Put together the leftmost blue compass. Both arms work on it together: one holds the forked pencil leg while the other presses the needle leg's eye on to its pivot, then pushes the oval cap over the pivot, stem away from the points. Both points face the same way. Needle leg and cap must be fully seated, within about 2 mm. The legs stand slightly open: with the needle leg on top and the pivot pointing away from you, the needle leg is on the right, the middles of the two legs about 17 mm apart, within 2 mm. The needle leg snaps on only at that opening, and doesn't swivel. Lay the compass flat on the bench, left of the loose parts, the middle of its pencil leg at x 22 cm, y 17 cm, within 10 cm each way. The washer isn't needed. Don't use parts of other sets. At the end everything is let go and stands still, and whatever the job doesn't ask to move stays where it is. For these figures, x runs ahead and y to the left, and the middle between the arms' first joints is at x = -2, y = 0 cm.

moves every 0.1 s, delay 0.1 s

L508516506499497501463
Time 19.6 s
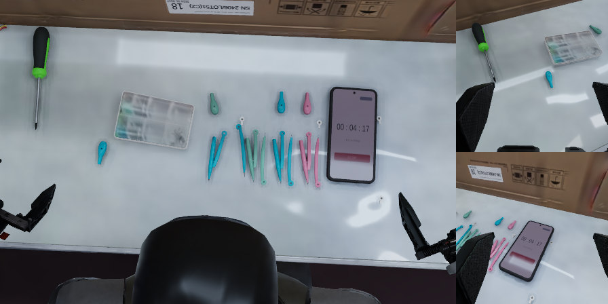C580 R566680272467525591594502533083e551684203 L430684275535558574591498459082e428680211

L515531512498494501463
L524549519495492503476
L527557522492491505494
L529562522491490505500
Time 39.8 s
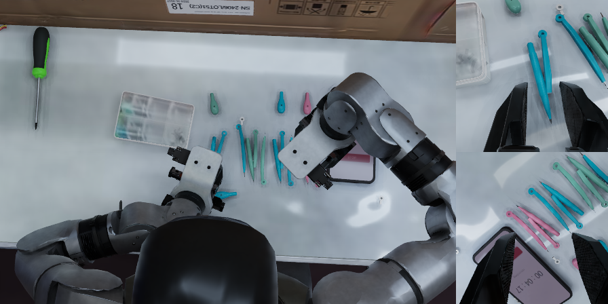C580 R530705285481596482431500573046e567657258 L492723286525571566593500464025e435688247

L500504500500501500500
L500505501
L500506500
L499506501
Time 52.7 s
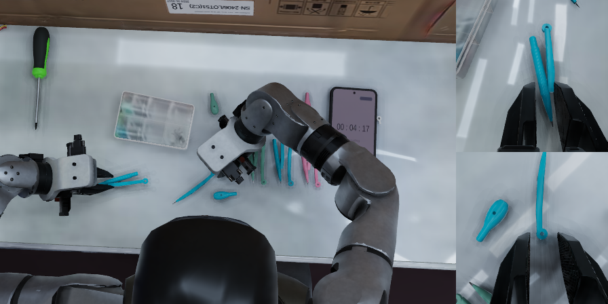C580 R493725281453578459434500575016e543674269 L451722276571570505509498400013e415660239

R500502500500501500490
R500502501500501499495
R500502501500501499495
R500502501500501499495
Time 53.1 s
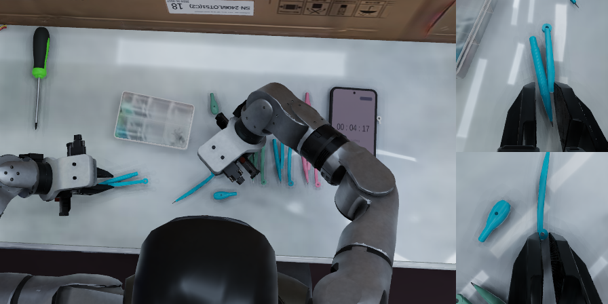C580 R493725281453577458434500575007e543674269 L451722276571570505509498400013e415660239

R496491499501502500495 L500503500
R492481498501503500495 L500507500
R479474494502505502495 L499509500
R465471493503508504495 L498510499
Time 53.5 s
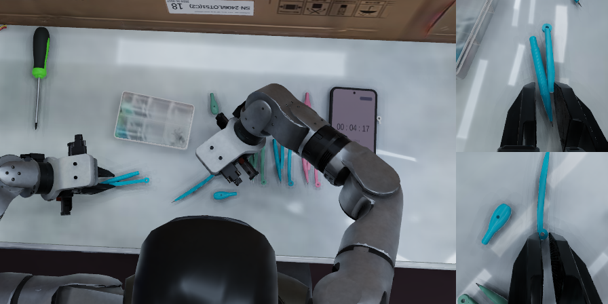C580 R492723280453579460436501577007e544673269 L451723276572570506509499400013e415661239

R456476491504510504495 L498509498
R452482490505510504495 L499507498
R454491491505510503495 L499504498
R457496492505510503495 L500503498
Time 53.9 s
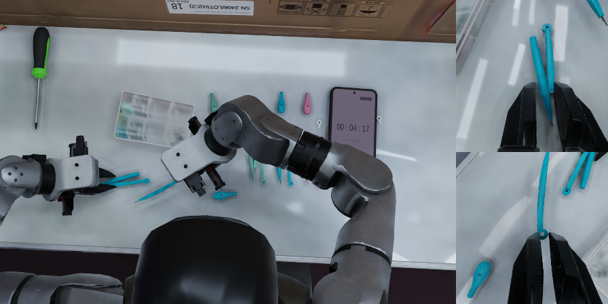C580 R477717277446578469445495583007e541673270 L451725276571570506509499400013e416663240

R469503496503507501495 L499502498
R479506498502503500495 L500502498
R490505500 L499502498
R496501502 L500502498
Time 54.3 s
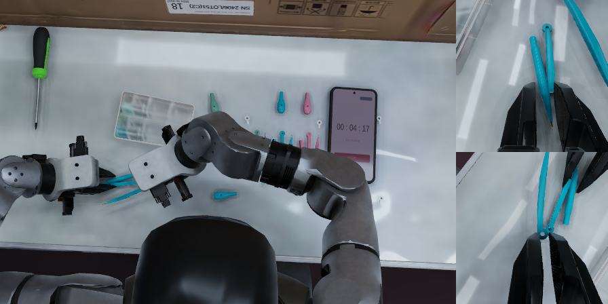C580 R467718276444579475452493587007e534675270 L451725276571570506509499400013e416663240

R497498501 L500502498
R497497501 L500502498
R497496501
R497496500
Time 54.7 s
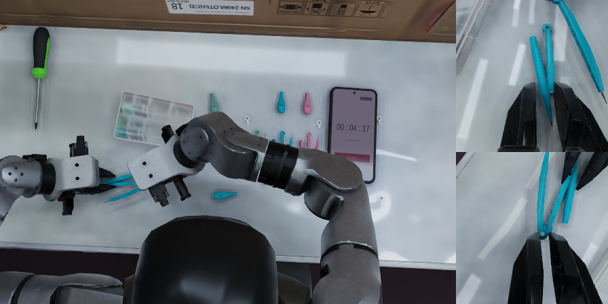C580 R467719276444579475452494588007e533676270 L451725276571570506509499400013e416663240

R498496500
R498497500
R498497500
hold
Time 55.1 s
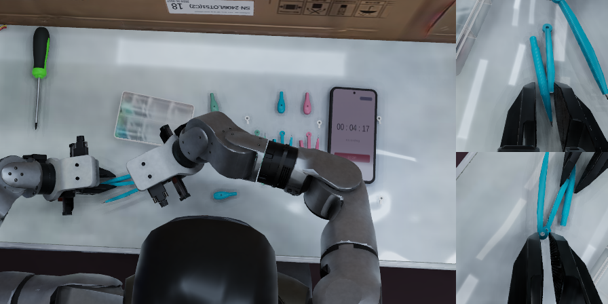C580 R467719276444579476451492587007e533675270 L451725276571570506509499400013e416663240

hold
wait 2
R498502500
R496503501
R496506502502502500495
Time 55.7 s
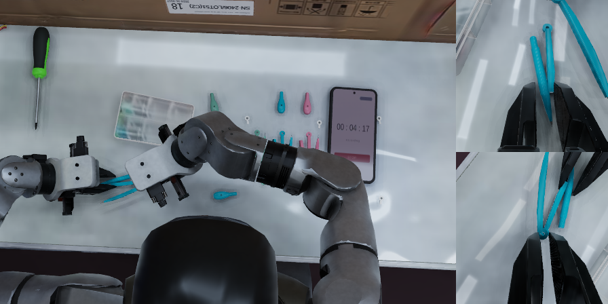C580 R466718276443579475451492587007e533675270 L451725276571570506509499400013e416663240

R497508502503503500495
R499509501503504500495
R500508499502503500495
R501506499
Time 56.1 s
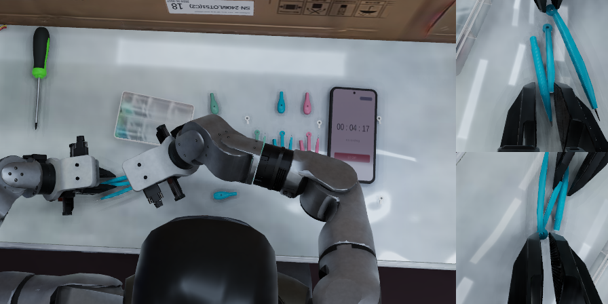C580 R464720277442579480454489588007e532676269 L451725276571570506509499400013e416663240

R501504499
R502504500
R502503499
R501502499
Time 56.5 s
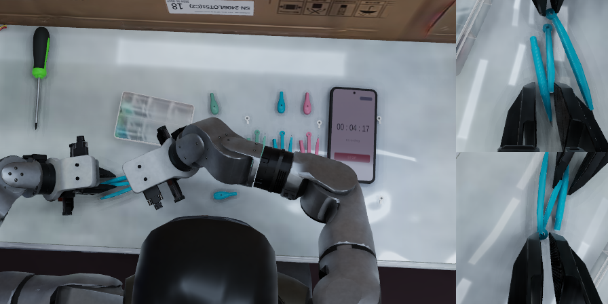C580 R464721277442579481455488589007e532677269 L451725276571570506509499400013e416663240

hold
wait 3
R500501501500502499495
R500501501500504499495
R500502501500504499495
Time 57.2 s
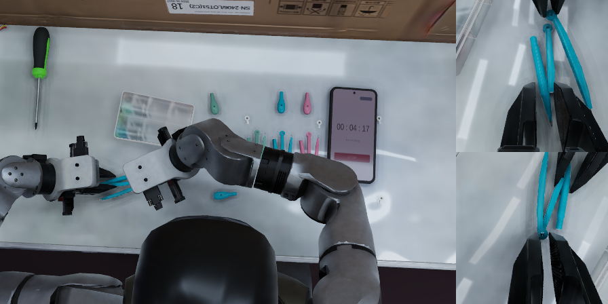C580 R465722277442580482456489589007e532677269 L451725276571570506509499400013e416663240

R499502500
R499504500
R499506500
R500505500
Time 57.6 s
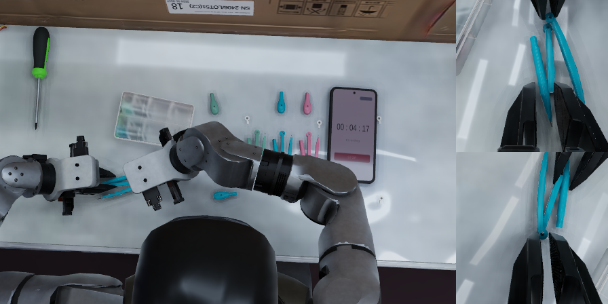C580 R465722277442580483458489590007e532678268 L451725276571570506509499400013e416663240

R500506501
R501507501
R500506501
R501505500
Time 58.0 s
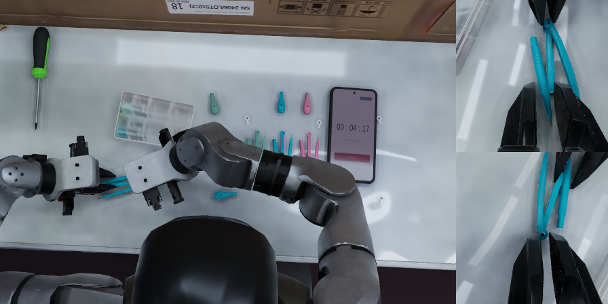C580 R464724277442579483458489590007e532678268 L451725276571570506509499400013e416663240

R501506500
R501505500
R501504500
R501503500
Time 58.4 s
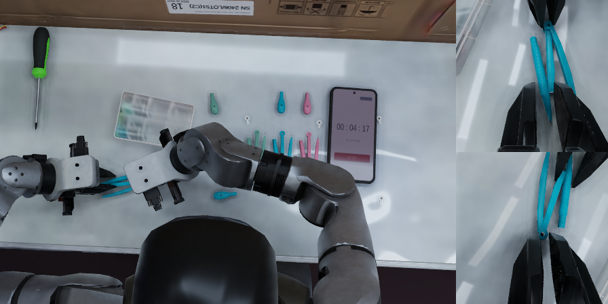C580 R464724277442579483458489590007e532679267 L451725276571570506509499400013e416663240

R501503500
R501503500
R501503500
R501503500
R501503500
R500502500
R500501500
R500501500500500499514
R500501500500500499511
R500500500500500500507
hold
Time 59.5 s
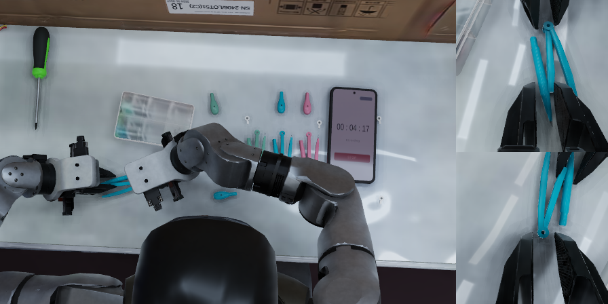C580 R465725277442580483459489590016e532679267 L451725276571570506509499400012e416663240

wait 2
R503492502
R506485503
R519477500498505501529
R530474498496511500529
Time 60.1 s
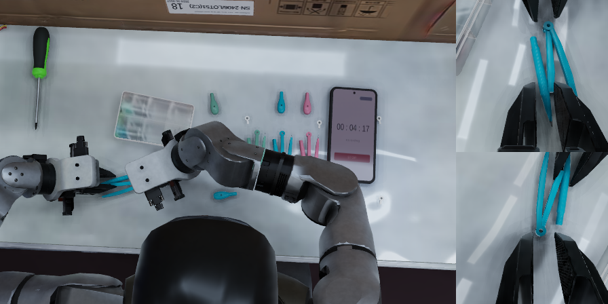C580 R466722278442580484459488590022e534678267 L451725276571570506509499400012e416663240

R547479492494516501517
R556485489493518501500
R563493489493519502500
R560497489494518503500
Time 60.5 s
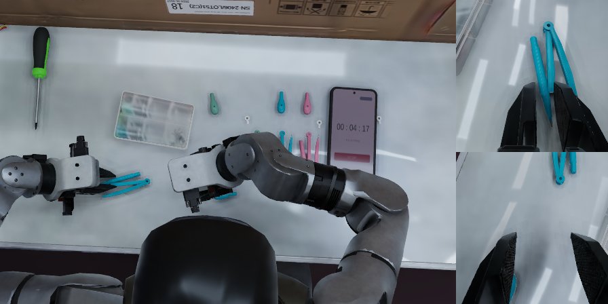C580 R484718274440579489477496597044e550678261 L451725276571570506509499400012e416663240

R545504493497514503500
R528507496499509503500
R511504500500504502500
R506502501
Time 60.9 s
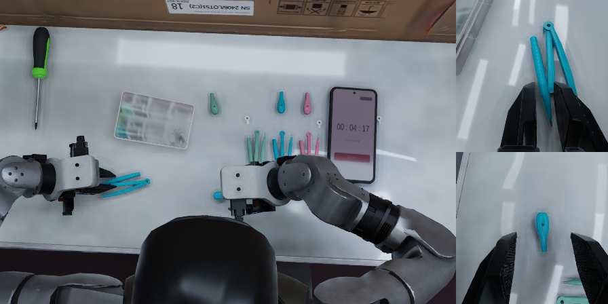C580 R499720271437577495494501600044e563677249 L451725276571570506509499400012e416663240

R502500501
R502501500
R502501500e500503496
R502501500
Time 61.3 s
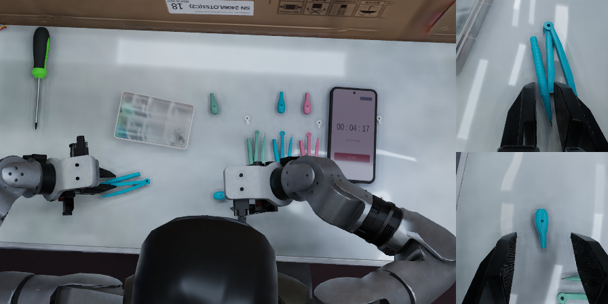C580 R499720271436577496494500600044e564677248 L451725276571570506509499400013e416663240

R502501500
hold
hold
hold
R501503500500499500473
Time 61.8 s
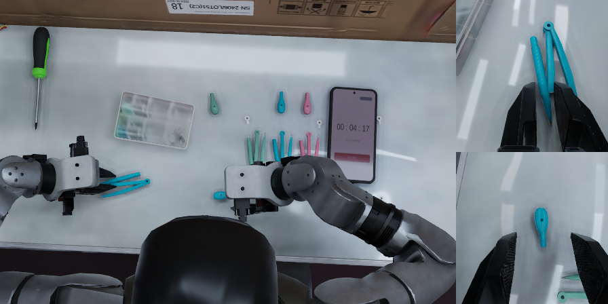C580 R500720271436577496495501600044e564678247 L451725276571570506509499400013e416663240

R501505501500498500473
R501506501500497501484
R501507499500496500500
R500507499500495501500
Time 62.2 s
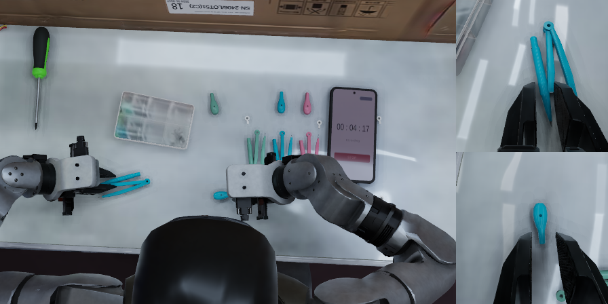C580 R500721271436577495493501600018e564678247 L451725276571570506509499400013e416663240

R501508499500495500500
R500507499500496500500
R499506499500496500500
R498505499500497501500
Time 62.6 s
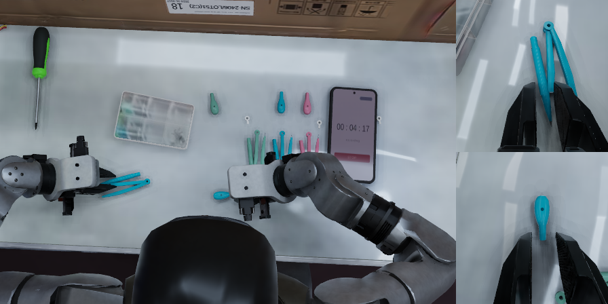C580 R501724271437577493489501599018e564678247 L451725276571570506509499400013e416663240

R498505499
R498504499
R498503498
R498501498
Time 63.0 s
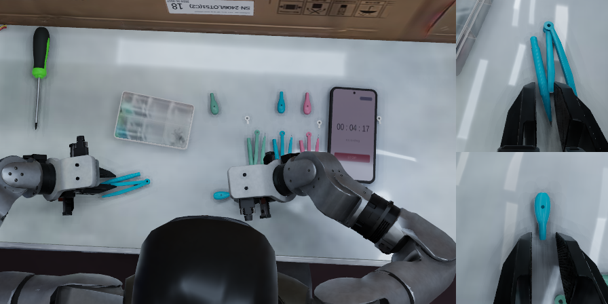C580 R501725272437577492487500599018e563678248 L451725276571570506509499400013e416663240

R498501498
R499501498
R499501498
hold
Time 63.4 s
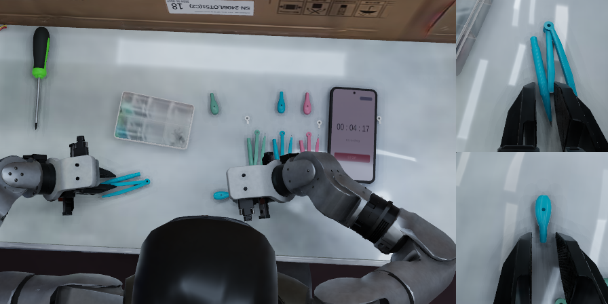C580 R500725271436577491486500599018e563679248 L451725276571570506509499400012e416663240

hold
R500501499500500500482
R500501499500500500482
R501501501500501499494
R501501501500501499495
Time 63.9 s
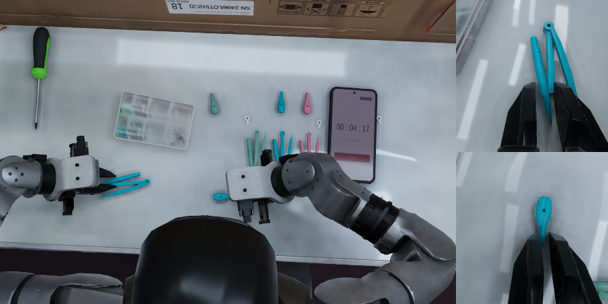C580 R500725271436576490486500599006e563679248 L451725276571570506509499400012e416663240

R501501501500501499495
R501501501500500499495
R495490503501501499495
R488479505502501499495
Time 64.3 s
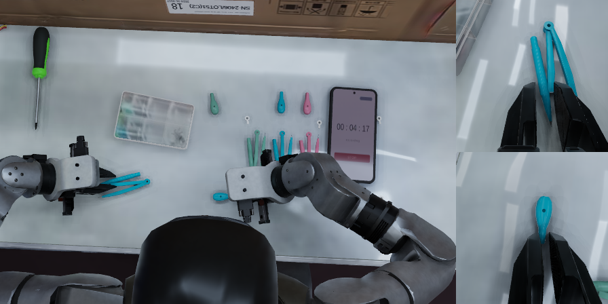C580 R500725271437577491486501599006e562679248 L451725276571570506509499400012e416663240

R471477509505502498495 L499496499
R457481512508503498495 L499491499
R452495511508504496495 L499488499
R457505511508505495495 L500486502
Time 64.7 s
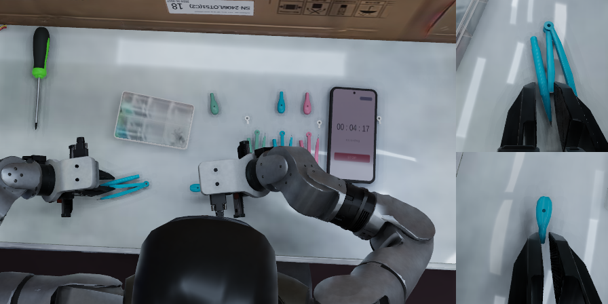C580 R489719274438578496488495599006e555681255 L450725275570571504508498400012e416662239

R467510509505504496495 L501489504
R476512507503502497495 L501492505
R488507505 L500495504
R494502505 L499496504
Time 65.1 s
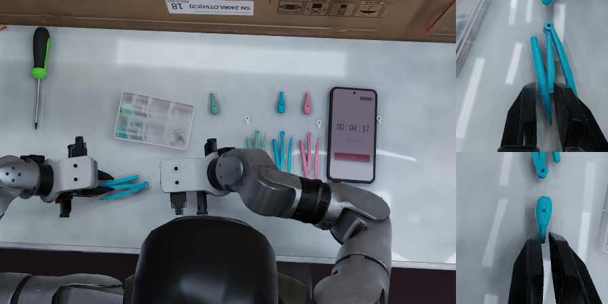C580 R478722276442581502491492599006e543684260 L451723275571571503508497400012e415660239

R497497503 L499496504
R498497504 L499496504
R498496503 L500496503
R498496503 L500498502
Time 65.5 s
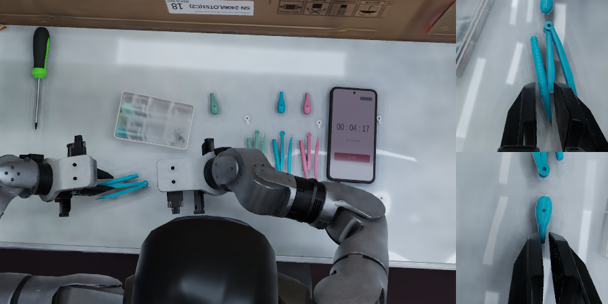C580 R477723277442582502491491599006e542684260 L451722275571570504508498400012e415660239

R498497502
R499498501
R499498501
R499498501
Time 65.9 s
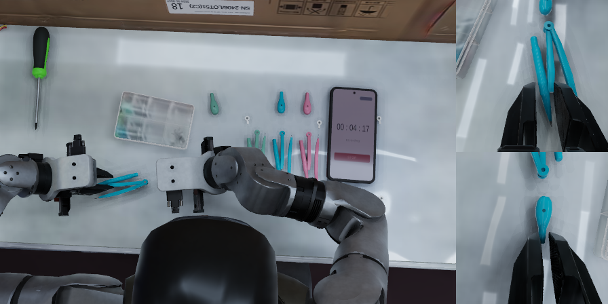C580 R477723277442581503491490599006e542684260 L451722276571570505508498400012e415659239

hold
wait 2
R498500498500499500495
R495499497499497500495
R493499497499496500495
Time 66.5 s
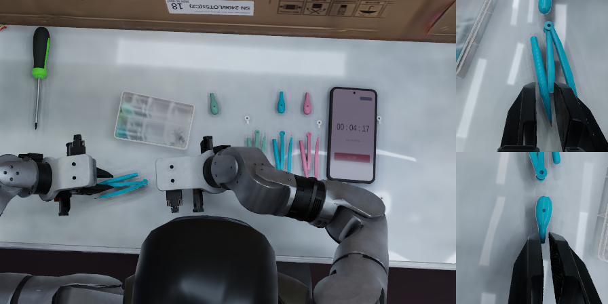C580 R477722278442581503491489599006e542684261 L451722276571570505508498400012e415660239

R492500496499496500495
R495502496498497499495
R497502496
R499502497
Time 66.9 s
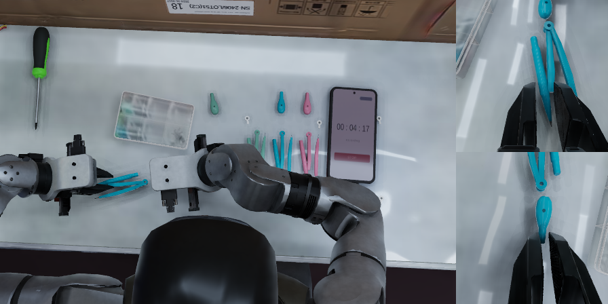C580 R475722278442581501487489599006e540683262 L451722276571570505508498400012e415660239

R499501497
R499501497
R499501498
hold
hold
